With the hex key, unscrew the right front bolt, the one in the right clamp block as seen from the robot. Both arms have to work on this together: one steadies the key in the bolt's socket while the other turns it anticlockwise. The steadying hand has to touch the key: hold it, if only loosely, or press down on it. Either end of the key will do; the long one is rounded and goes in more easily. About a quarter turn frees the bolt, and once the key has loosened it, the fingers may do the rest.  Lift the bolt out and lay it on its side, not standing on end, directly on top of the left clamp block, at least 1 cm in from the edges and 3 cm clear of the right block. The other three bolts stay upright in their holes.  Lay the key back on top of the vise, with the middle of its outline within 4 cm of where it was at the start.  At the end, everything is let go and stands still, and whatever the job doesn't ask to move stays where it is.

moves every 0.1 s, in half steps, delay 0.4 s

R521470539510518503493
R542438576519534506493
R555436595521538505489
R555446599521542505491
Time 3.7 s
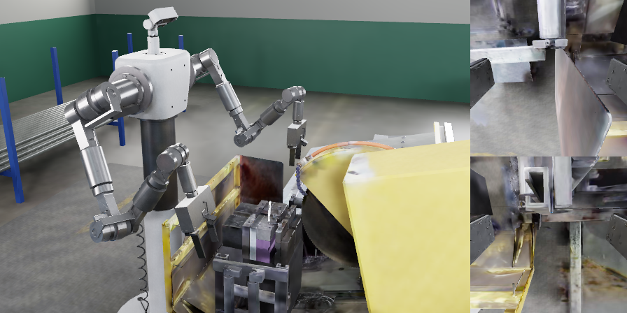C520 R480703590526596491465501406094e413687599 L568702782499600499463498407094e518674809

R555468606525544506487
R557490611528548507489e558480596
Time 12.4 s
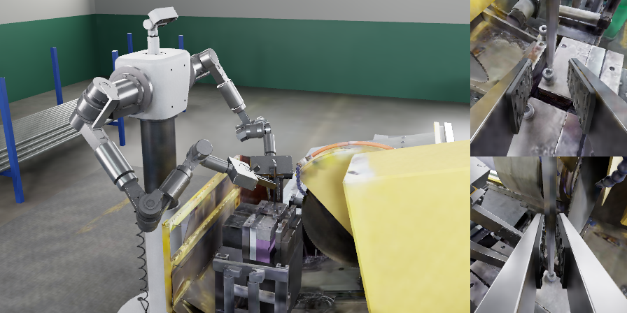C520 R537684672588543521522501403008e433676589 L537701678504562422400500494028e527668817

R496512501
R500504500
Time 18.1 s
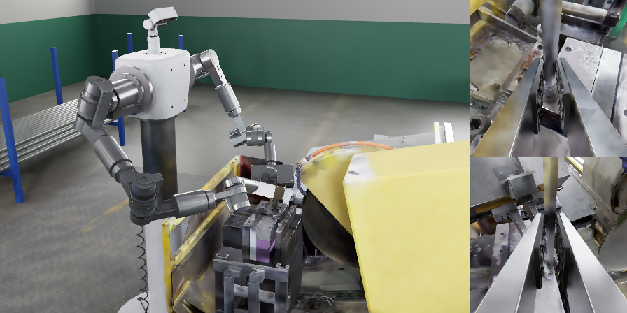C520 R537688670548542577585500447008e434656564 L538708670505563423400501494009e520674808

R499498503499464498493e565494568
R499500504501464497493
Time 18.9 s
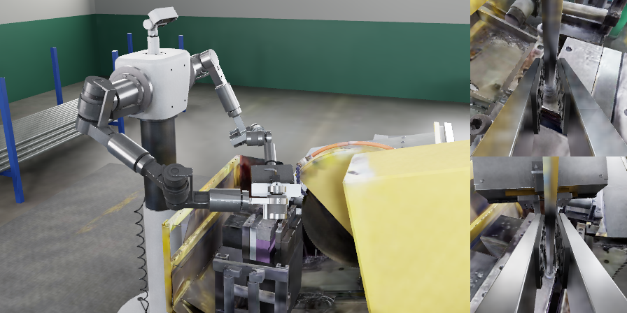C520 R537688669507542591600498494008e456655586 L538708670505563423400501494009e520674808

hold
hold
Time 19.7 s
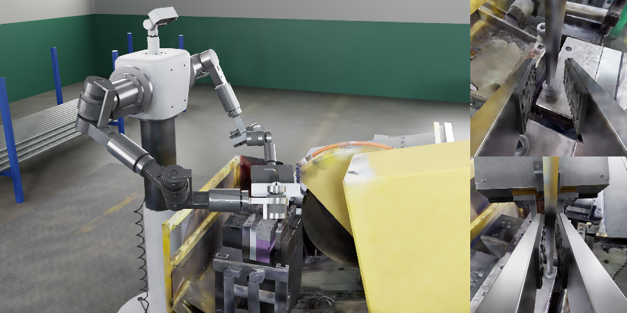C520 R537688669506542591600498494008e456656586 L538708670505563423400501494024e520674808

L499518498500514500500
L501536496501528502500
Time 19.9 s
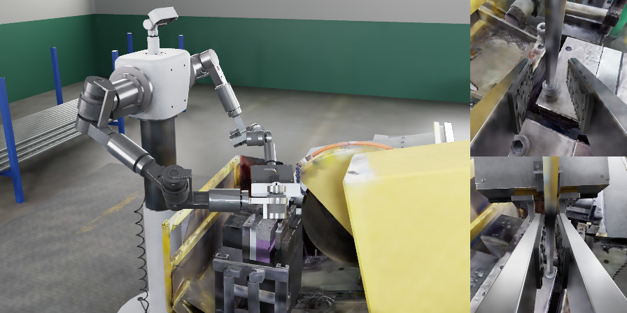C520 R537688669506542591600498494008e456656586 L538708670505563423400501494027e520673808

L503532497501530504500e528472488
L503520497501530502500e513482476
L497508497499516503473
L497500499499502503473
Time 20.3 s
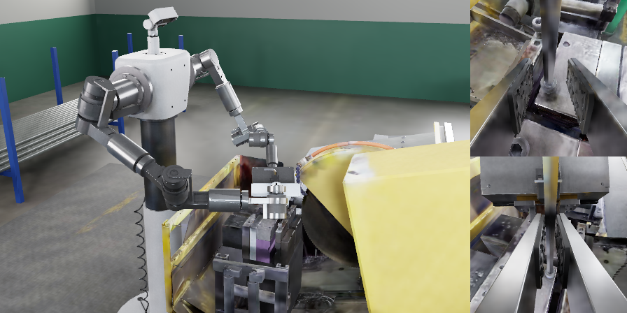C520 R537688669506542591600498494008e456656586 L538711670499563423400501502027e523671808

L500500500500500500487
L499498498500500500487
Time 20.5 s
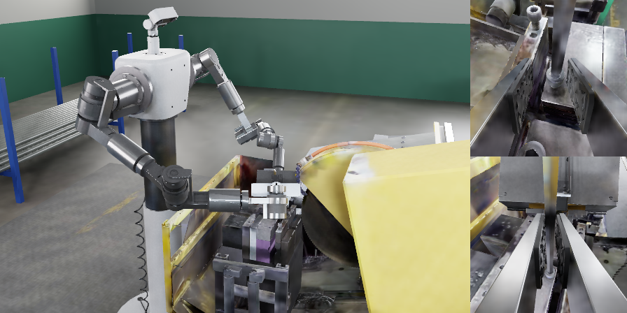C520 R537688669506542591600498494008e456656586 L539714670492564423401502511027e526668807

L499498498500500500487
hold
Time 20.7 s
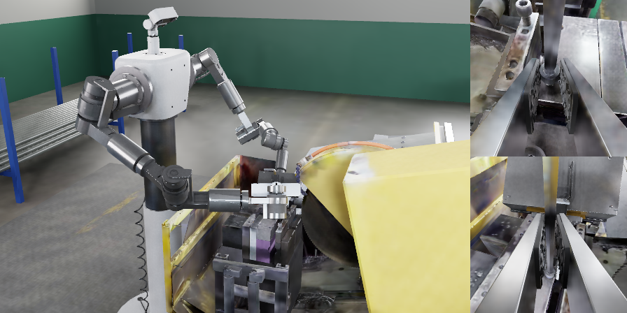C520 R537688669507542591600497494008e456656586 L538716670486564424402501519015e527667806

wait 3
R501494502
R500488500
R501482497
R500476500e502510516
R500468500e501512521
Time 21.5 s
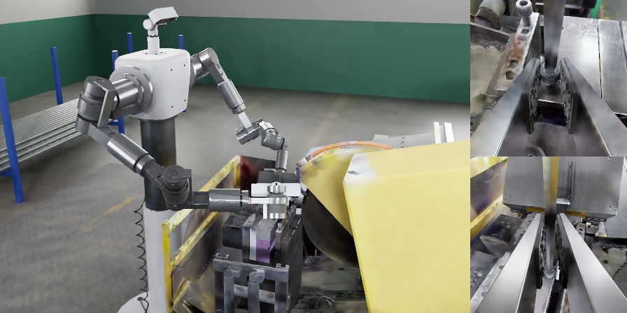C520 R537688669507542591600497494008e456656586 L538716670486564424402501519015e527667806

R501468502
R500480500
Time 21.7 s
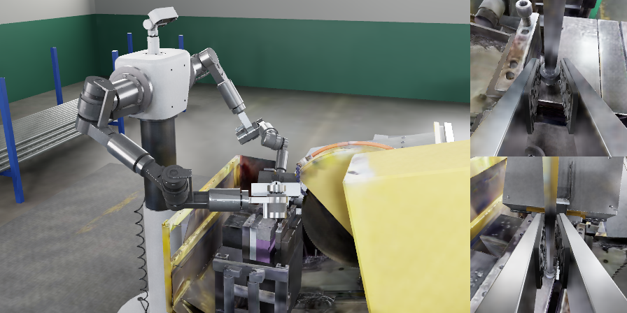C520 R537688669507543590600497494008e456656586 L538716670486564424402501519015e527667806

R500494500
hold
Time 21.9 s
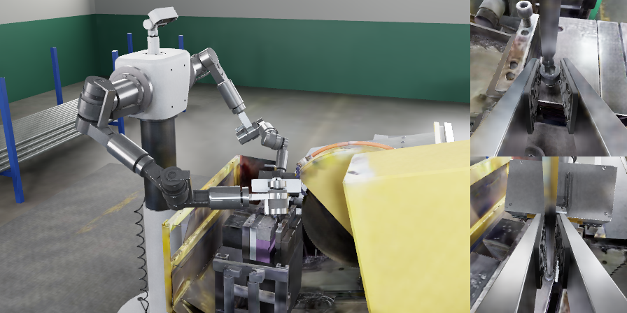C520 R537684669507542590600498494008e456656587 L538716670486564424402500519015e527667806

hold
R483488476497514503493 L502498499501480502490
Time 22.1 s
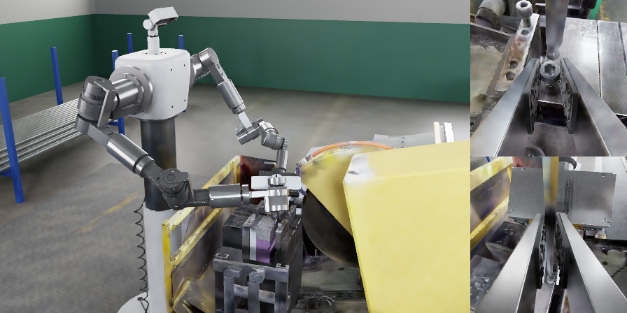C520 R537682670506542590600498494008e456656588 L538716670486564424402500519015e527667806

R466476453493528509493 L503496501500460500490
R462484441490538508493 L501496502499456498490e385590488
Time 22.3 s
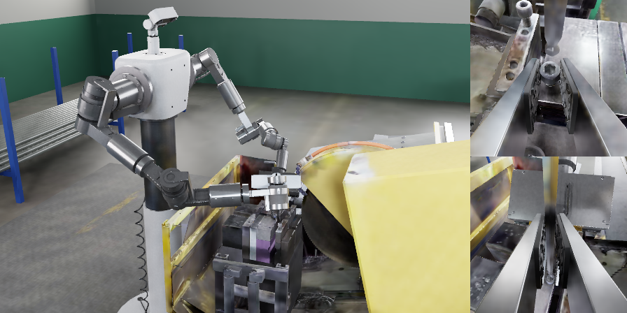C520 R537681670506542590600498494008e455656587 L538716670486564424402500519015e526667806

R463494443488542507493e401534444 L498496501499456498490e364590464
R463500443486542507493e410528458 L497486499500474500490
R463502445484542508493 L498476501
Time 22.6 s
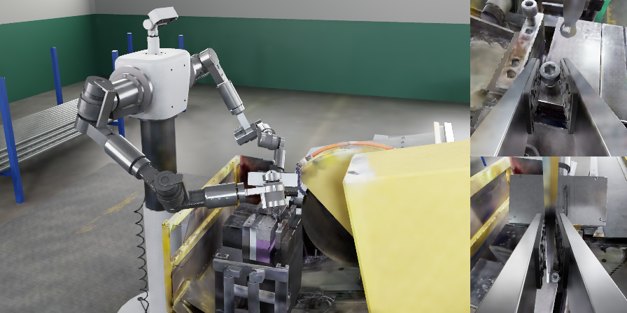C520 R534678667512544589599501487008e450658582 L538715670494564424400499508015e522671806

R464502447484542508493 L500464500
R464502447485542505493 L500458500e489502481
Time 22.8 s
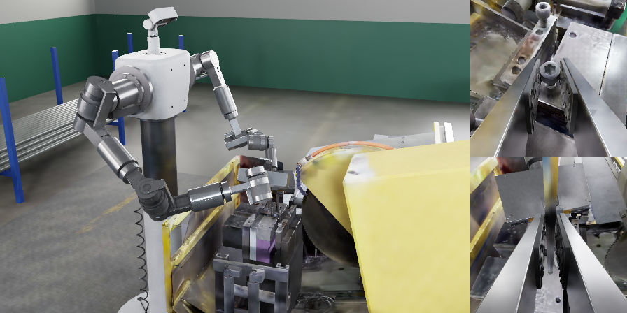C520 R530677661523548585596503472008e440660575 L538715670507564424400499490015e511679805

R478500470490522502493e466506489 L500474500e486506484
R495500491e494508506 L497494499
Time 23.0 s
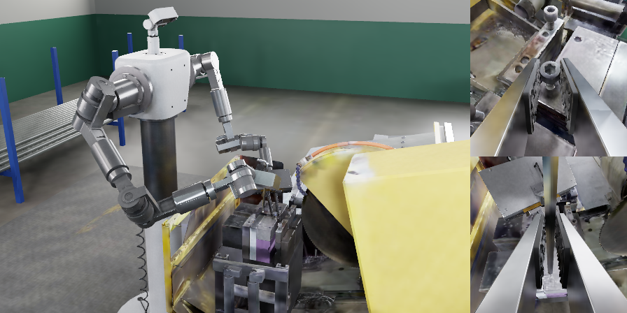C520 R526677656534554577590505456008e431663570 L538713670513564424401500484015e505683802

hold
hold
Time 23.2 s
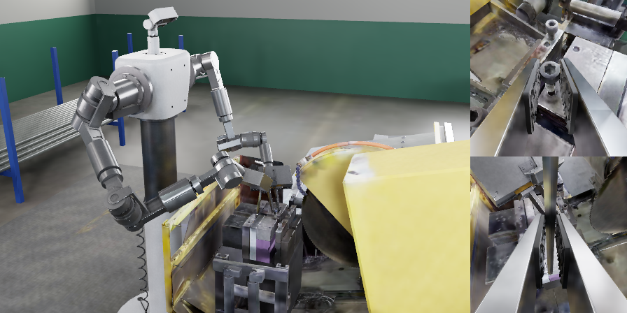C520 R523677652542558570583506445008e425662566 L538709670513564424401500483015e505683802

hold
R493508486492526513493 L484486531522504513490
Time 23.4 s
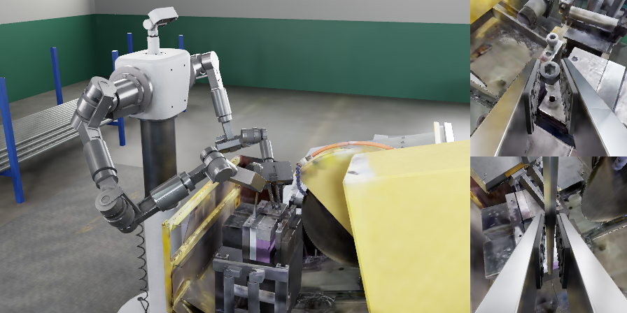C520 R520677648548561563578503437008e421663564 L539705669513563424401500483015e504683799

R484516474485554529493 L467472561546508526490
R481516471481560530493 L474466558540492534490
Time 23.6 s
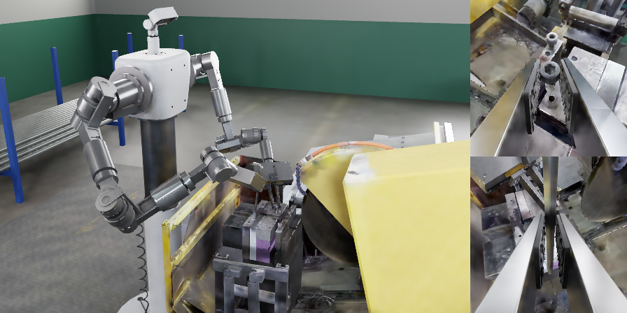C520 R520677648548561563578503437008e421663564 L539705670513563424401500483015e505683799

R482514475481558530493e581502554 L483474548531472540490
R488514485486558533493e593512581 L492488531518458543490
R493512498495558534493 L502494518506446540490
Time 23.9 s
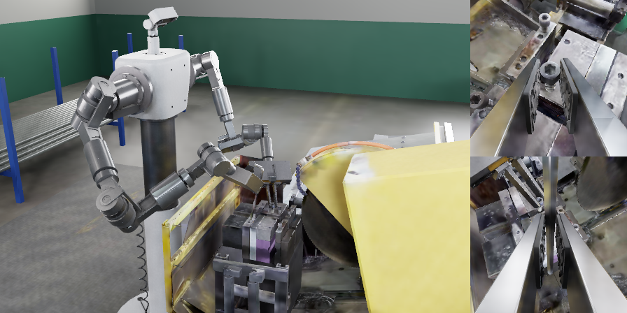C520 R519679645551568553566508426008e423662564 L535705675506574433401494485015e509679797

R496514506500558534493 L504500516505444537490
R499512509502560535493e576504600 L504500516505444537490e489508498
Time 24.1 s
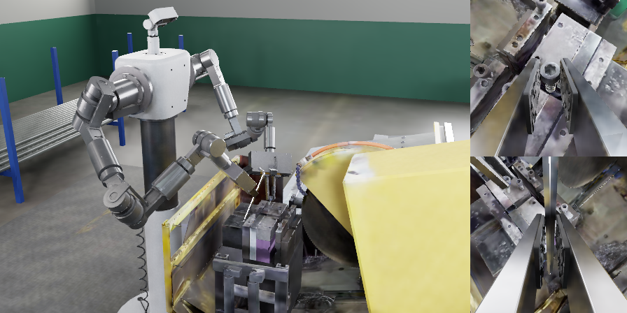C520 R517680643553575540551510414008e427660565 L534702680501581441403486480015e514674792

R498512511504558535493e563510605 L504500516505442538490e495504504
R497514516506560534493 L506500517505444537490
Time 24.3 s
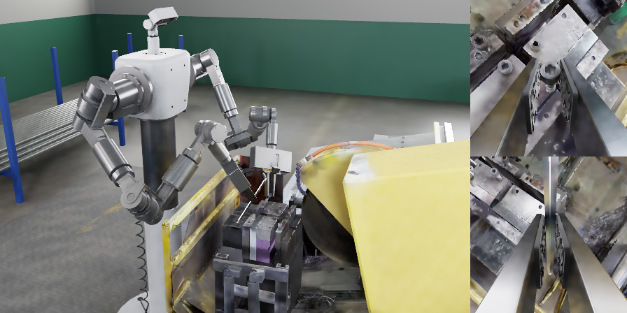C520 R515682640549584523528510405008e437662573 L533700683496585447411473464015e514673788

R499518520512560532493 L504500516503444537490
R502520523518562527493 L504500516504442539490e487508500
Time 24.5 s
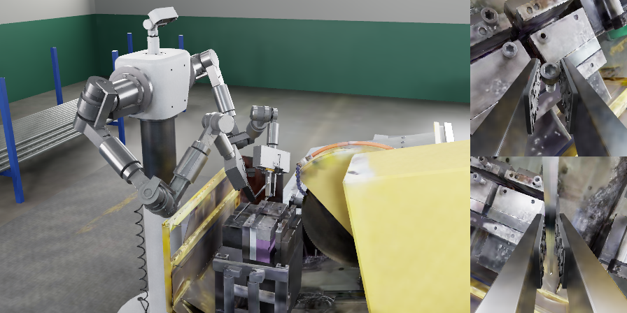C520 R515683640543590513504512401008e447660581 L533701685495585448426462444015e510675786

R504526528523562523493e502526570 L507504514505444538490e502502506
R505530532526560518493e490534567 L510508516506446540490
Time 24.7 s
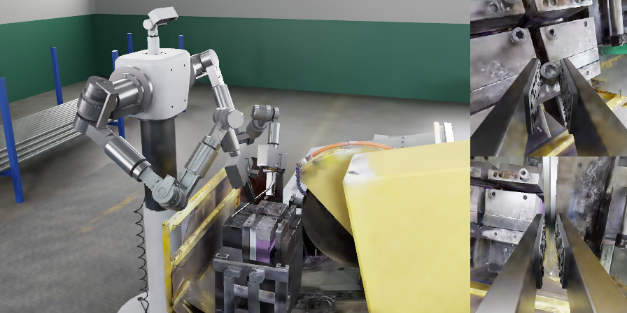C520 R515685641529596504473512404008e455661595 L534701688494585448453452426015e509675786

R504532535528562518493 L514512514505446543490
R505530532528562518493 L516516514505448543490e502500506
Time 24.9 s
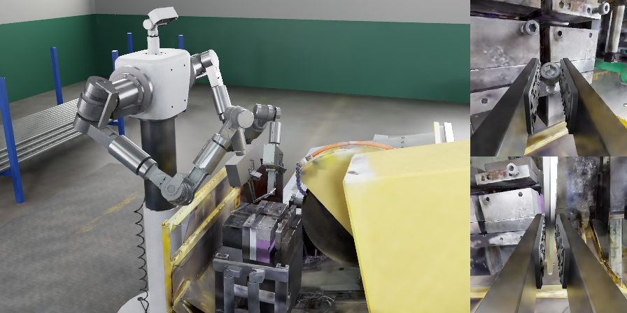C520 R515687643519598503450512414008e459661602 L534701690492585448479448417015e506677785

R507530536530562517493 L517516511506448545490e514498514
R508532540530562517493 L519516512506448545490
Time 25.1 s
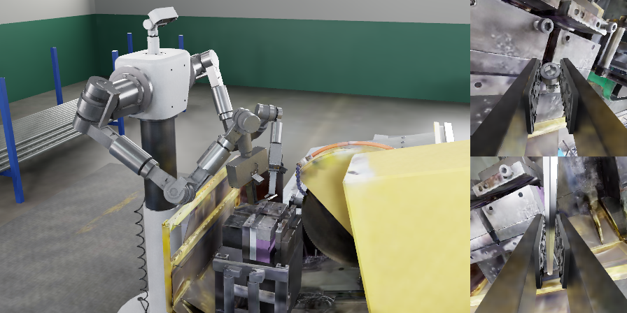C520 R516690646512599509430515431008e459664609 L536701691491585448506448415015e505677785

R518536557525560510493 L517516513505448543490
R528540573521556505493 L517516513505448543490e502504512
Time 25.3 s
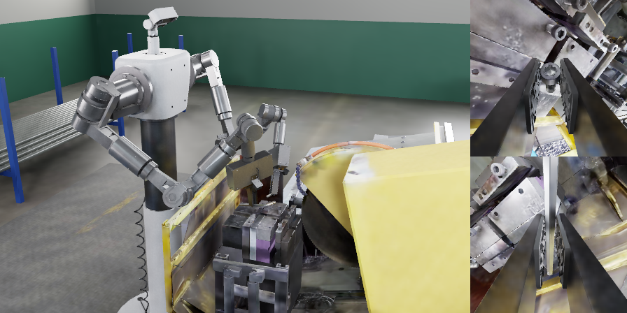C520 R517693649509598517414516452008e457667615 L537703693488584447532453418015e504678784

R532542582520550501493 L514522510505450543490e508504523
R532540584516548498493 L514528510505454538490
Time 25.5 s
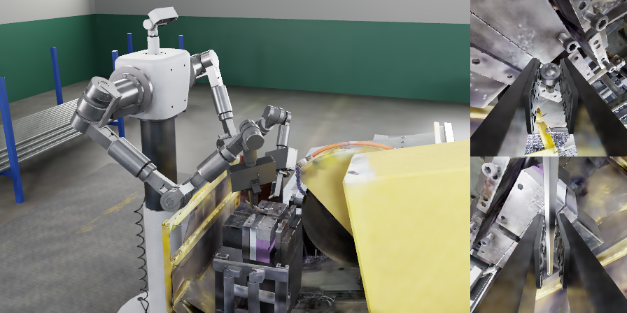C520 R518697653508596526404514476008e455670620 L539705694484583446556463426015e504678785

R528536577512534498493 L506528504503468526490
R523536570508520499493 L500528500502482516490e502508523
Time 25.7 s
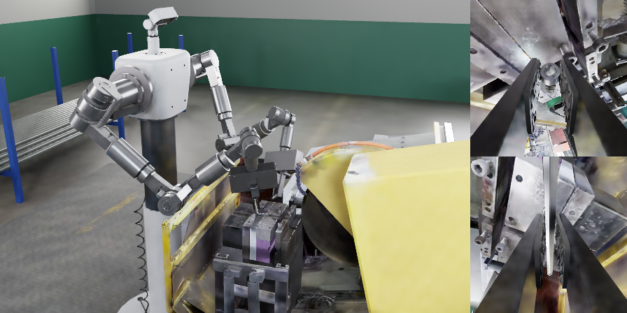C520 R520701660511594532401512500008e451674626 L541706696481581444575475439015e503678784

R517528553504510499493 L500516500501492508490e517504534
R512520538 L501504504
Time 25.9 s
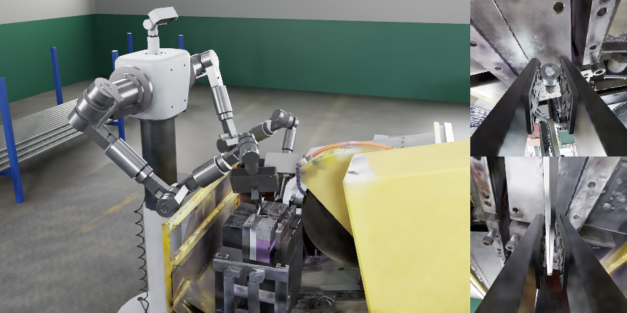C520 R523704666516592535402511516008e448676632 L542708697480579443586486451015e504678786

R507510519e503498497
R501502504e504500488
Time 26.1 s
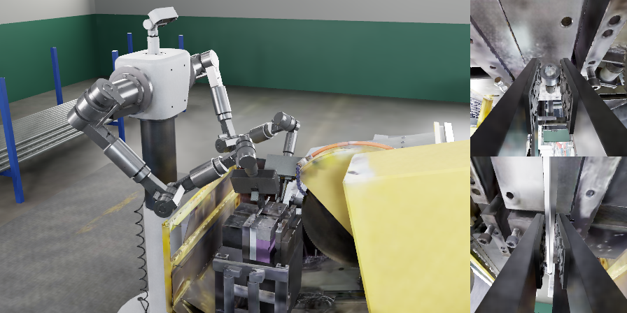C520 R526708675522590537405511530008e444679640 L543711697479578441593496462015e502679786

hold
hold
